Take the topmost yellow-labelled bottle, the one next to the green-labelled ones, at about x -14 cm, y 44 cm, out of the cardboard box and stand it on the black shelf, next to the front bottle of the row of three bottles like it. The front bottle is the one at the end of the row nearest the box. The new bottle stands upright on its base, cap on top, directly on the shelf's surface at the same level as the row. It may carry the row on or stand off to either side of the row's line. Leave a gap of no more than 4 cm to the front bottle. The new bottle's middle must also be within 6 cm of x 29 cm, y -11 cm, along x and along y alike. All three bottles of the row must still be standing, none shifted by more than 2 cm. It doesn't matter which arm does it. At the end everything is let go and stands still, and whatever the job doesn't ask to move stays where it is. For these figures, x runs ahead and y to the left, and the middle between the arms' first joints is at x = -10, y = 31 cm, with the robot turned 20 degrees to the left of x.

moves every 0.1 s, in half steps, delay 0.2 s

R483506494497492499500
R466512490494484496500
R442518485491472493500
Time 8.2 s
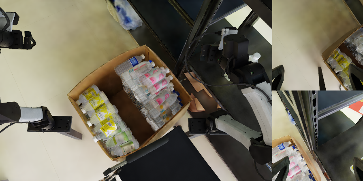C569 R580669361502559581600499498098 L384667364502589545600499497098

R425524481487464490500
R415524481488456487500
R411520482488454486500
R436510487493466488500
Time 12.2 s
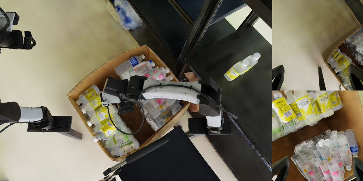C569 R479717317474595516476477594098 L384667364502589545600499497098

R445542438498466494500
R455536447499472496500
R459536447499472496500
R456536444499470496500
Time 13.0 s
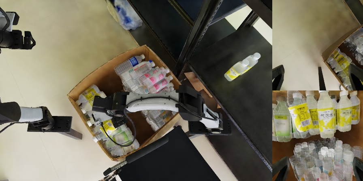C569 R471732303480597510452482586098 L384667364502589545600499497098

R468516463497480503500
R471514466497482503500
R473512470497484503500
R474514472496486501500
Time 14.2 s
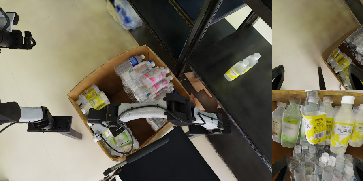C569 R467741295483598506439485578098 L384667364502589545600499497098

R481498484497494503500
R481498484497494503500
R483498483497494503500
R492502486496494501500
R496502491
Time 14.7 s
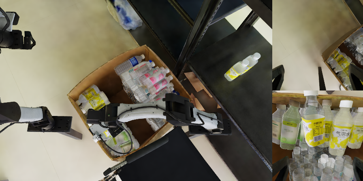C569 R465740294482598506438484577098 L384667364502589545600499497098

R497500497
R496500500
hold
hold
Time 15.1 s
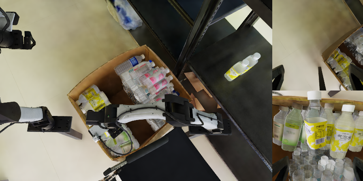C569 R465741293482598504437485576098 L384667364502589545600499497098

hold
R498518501504502499478
R497536497507502495478
R495562493511504489489
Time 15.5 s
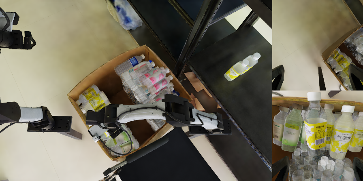C569 R465741293482598504436485576088 L384667364502589545600499497098

R493578494516504485500
R497556499513506490500
R499554507515508490500
R496546510516508491500
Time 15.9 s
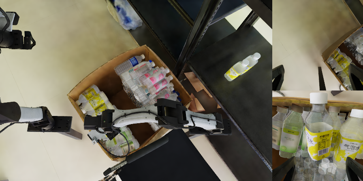C569 R463753290488599506434487574077 L384667364502589545600499497098

R494544511516508491500
R502546510515508490500
R497540510514506492500
R496532510513506495500
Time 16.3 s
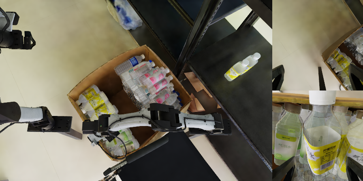C569 R462761290493599511435487575077 L384667364502589545600499497098

R498522512511506496500
R500516511509506496500
R500514511508506499500
R500514511508504499500
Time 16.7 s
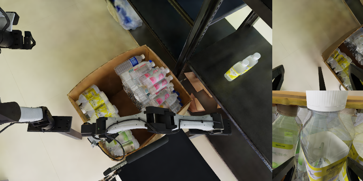C569 R461766290495599513435487575077 L384667364502589545600499497098

R502516510509504496500
R502518510507504497500
R502520510507504497500
R504514509507504497500
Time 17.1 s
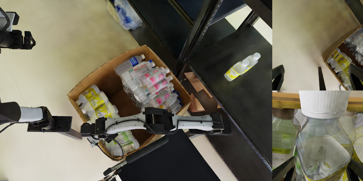C569 R460768290495599514435486575077 L384667364502589545600499497098

R504506509506504500500
R506500509506504500500
R508500510507504497500
R508500510507504497500
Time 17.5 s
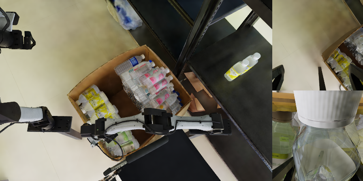C569 R460770290496599514435486575077 L384667364502589545600499497098

R508498510506504500500
R505498507506504500500
R509500505
R505496502
hold
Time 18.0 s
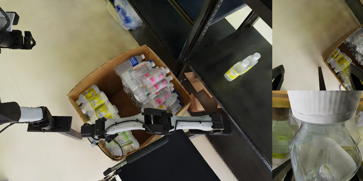C569 R460770291496598517437484576077 L384667364502589545600499497098

hold
hold
hold
R500494500
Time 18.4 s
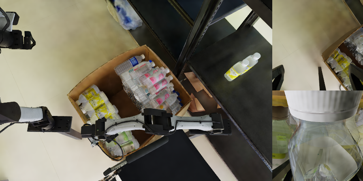C569 R460770291497598518437484576077 L384667364502589545600499497098

R497494499
R496492500
R496492500
R494492500
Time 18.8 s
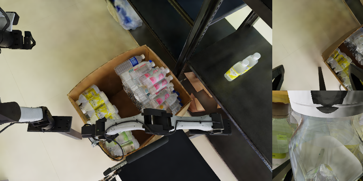C569 R461771291497598518437484576077 L384667364502589545600499497098

R496492500
R496492500
R496492500
R496492500
R496492500
R496492500
R496492500
R496494500
R496494500
R496496500
R496496500
R496496500498500501460
R496496500498500501460
R497498499498500501460
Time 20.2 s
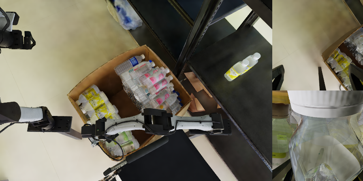C569 R461770292497598518437484576059 L384667364502589545600499497098

R495498498499500503460
R496498500499500503460
R497498499498500501460
R497498499498500501460
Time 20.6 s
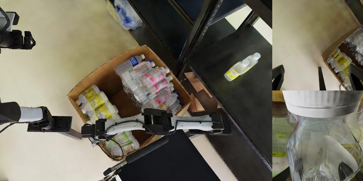C569 R461770292497598518437484576055 L384667364502589545600499497098

R497498499
R496498500
R500482500
R502466499
R506434504501502502490
R510404509501506504490
R519370525505514507490
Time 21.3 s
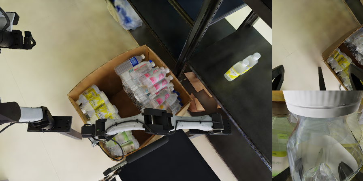C569 R462769291499599517437487576055 L384667364502589545600499497098

R529352536506522509490
R546358550510530509490
R556372568512540508490
R570390584515548505490
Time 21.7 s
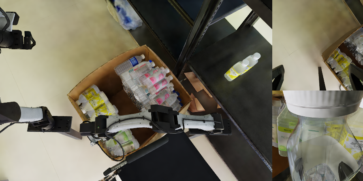C569 R465747292496599516442484580055 L384667364502589545600499497098

R580404591517554504490
R583416589519556505490
R585422587521558504490
R586430584522558506490
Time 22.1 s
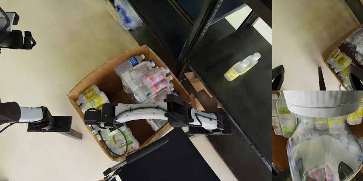C569 R475730302497598520463481591055 L384667364502589545600499497098

R587440583522558506490
R588450579522556506490
R586456575521554504490
R570470560520542503490
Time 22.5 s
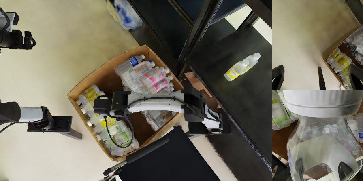C569 R487718311499597525489475596055 L384667364502589545600499497098

R569474559520542503490
R578476559522544500490
R567480553519538499490
R573478557522540502490
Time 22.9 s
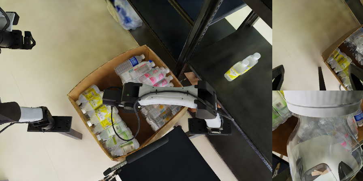C569 R496713317501596529510471595055 L384667364502589545600499497098

R580478558523544504490
R570484551522536500490
R570482556522540502490
R580484554524544501490
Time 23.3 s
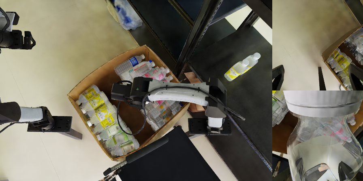C569 R506709323504594533528467590055 L384667364502589545600499497098

R569492548521536498490
R574488550523540499490
R583488551526544500490
R572494544523536497490
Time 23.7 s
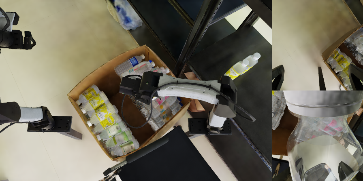C569 R513706327506593536545465582055 L384667364502589545600499497098

R575492547525538498490
R583494546525542498490
R597494549528550500490
R601492552530554501490
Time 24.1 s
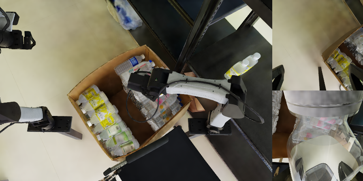C569 R523704331511591539560463571055 L384667364502589545600499497098

R602492550533554502490
R603496547534554499490
R602498543534554499490
R602500543534552499490
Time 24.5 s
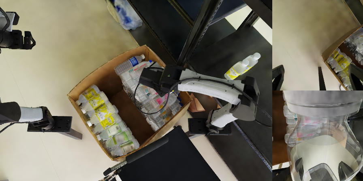C569 R537702335516589544578462549055 L384667364502589545600499497098

R603502541535552497490
R604500538535552497490
R599502536537552496490
R599502536539552495490
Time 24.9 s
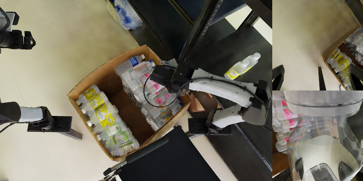C569 R550702338524585547589462524055 L384667364502589545600499497098

R597504532539552495490
R597504532541552494490
R596504530541550494490
R596504528542550492490
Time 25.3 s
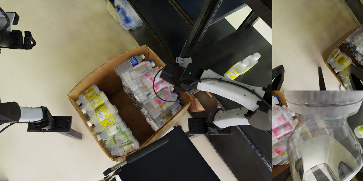C569 R563703340533581549593464495055 L384667364502589545600499497098

R597504526543548489490
R596504524543548489490
R597504521544548487490
R596502519544546487490
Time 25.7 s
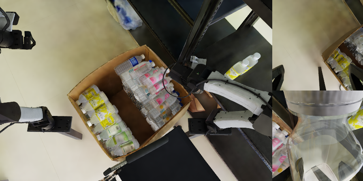C569 R575705342543575550590471468055 L384667364502589545600499497098

R595504518545546482490
R597504515544546480490
R598504512543544478490
R598504508544544476490
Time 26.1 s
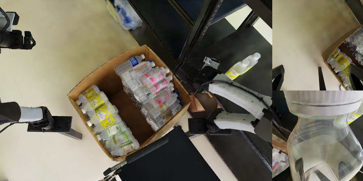C569 R587708343553568550579480443055 L384667364502589545600499497098

R598502503543542472490
R600502501541542468490
R601502498542542464490
R603502493538542461490
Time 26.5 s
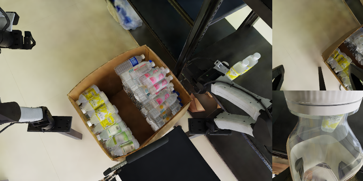C569 R598711344565560547564491423055 L384667364502589545600499497098

R579494492526530462490
R572494486518526458490
R568496488517524457490
R569498483513524458490
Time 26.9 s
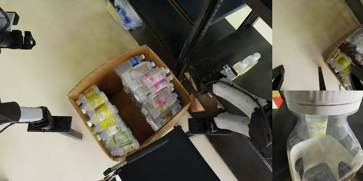C569 R608714344576550543548501412055 L384667364502589545600499497098

R563496479509520458490
R555492480505516459490
R550490480501514459490
R547490479499514460490
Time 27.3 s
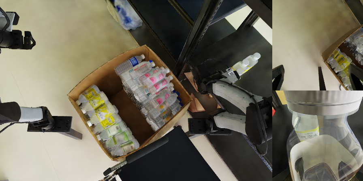C569 R615716343583542538539506408055 L384667364502589545600499497098

R541488479495512461490
R538488476493510462490
R538488476496510463490
R540490475496512463490
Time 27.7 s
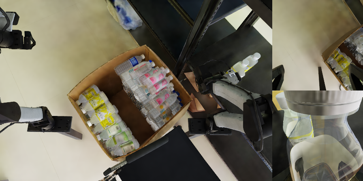C569 R618717342586538534535506406055 L384667364502589545600499497098

R533488476492510464490
R528486478491508467490
R524484480494506468490
R524484480494506470490
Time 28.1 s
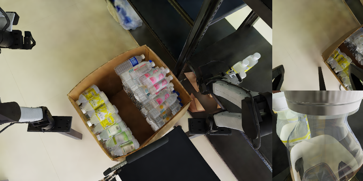C569 R620718342588535532532506406055 L384667364502589545600499497098

R524484480492506471490
R522484480492506471490
R518482486495504472490
R513480490499502477490
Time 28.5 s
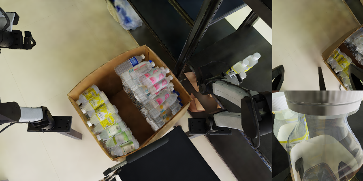C569 R621719341589533530531503405055 L384667364502589545600499497098

R510478494501502482490
R508480499504502488490
R504486500503500490490
R503492501
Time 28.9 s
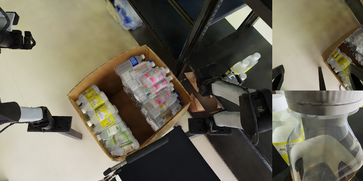C569 R622717339592526529531499405055 L384667364502589545600499497098

hold
hold
hold
hold
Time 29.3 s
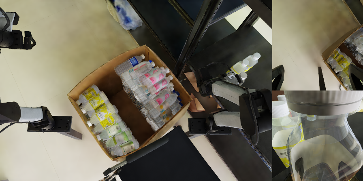C569 R623716339593523529531498405055 L384667364502589545600499497098

R500506504501502504490
R504510509
R506520515501506502490
R508528514494506500490
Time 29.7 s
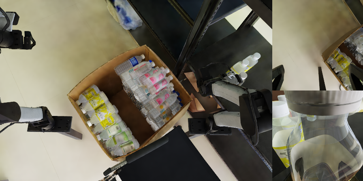C569 R623716340593523530530501405055 L384667364502589545600499497098

R506534510491504499490
R504528511494502500490
R503524507492502501490
R504524500489502500490
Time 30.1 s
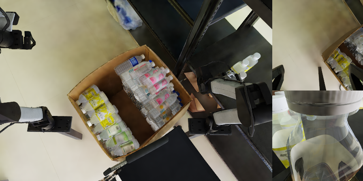C569 R624720343594523527527502404055 L384667364502589545600499497098

R501524504
R501520504
R500520500
R501520497
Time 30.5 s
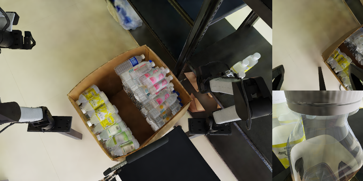C569 R625722343594523526526500404055 L384667364502589545600499497098

R501520497
R501520497
R499516498
R499514498
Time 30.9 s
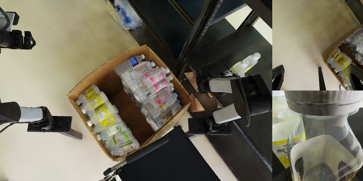C569 R625724343594523526526500404055 L384667364502589545600499497098

R499512498
R499512498
R499512498
R499512498
R500512500
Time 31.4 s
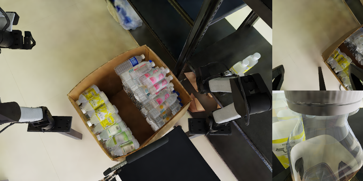C569 R625724343594522526526499404055 L384667364502589545600499497098

R498510501
R498510501
R498510501
R498510501
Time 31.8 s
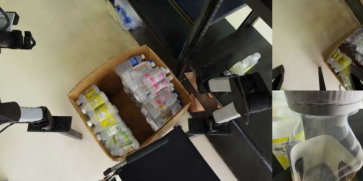C569 R625724343594521525526498403055 L384667364502589545600499497098

R498508501
R498508501
R498508501
R498508501
R498508501
R498508501
R498508501
R498508501
R498506501
R498506501
R498506501
R499506503501500504537
R499506503501500504537
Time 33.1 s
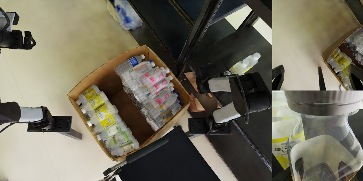C569 R625724343594521525526499403055 L384667364502589545600499497098

R498506501500500504528
R500490500
R503484501506500493500
R501482504508500493500
